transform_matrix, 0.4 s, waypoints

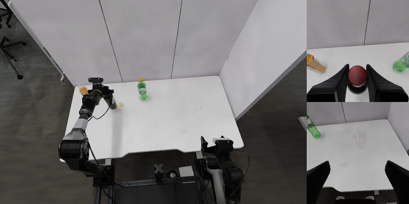R 103 -303 249, 86 3 -51, -2 -100 -9, 99. L 460 279 259, 77 -5 -64, -7 -100 -1, 29. Camera -136 -6 1068, 51 -1 -86, -6 -100 -3
right matrix: 0.505 -0.023 0.863 0.103 -0.090 -0.996 0.026 -0.303 0.858 -0.091 -0.505 0.249; gripper: 0.099
left matrix: 0.638 -0.069 0.767 0.460 -0.049 -0.998 -0.049 0.279 0.769 -0.006 -0.640 0.259; gripper: 0.029

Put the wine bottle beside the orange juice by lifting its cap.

left matrix: 0.641 0.081 0.763 0.531 0.049 -0.997 0.065 0.353 0.766 -0.004 -0.643 0.261; gripper: 0.000
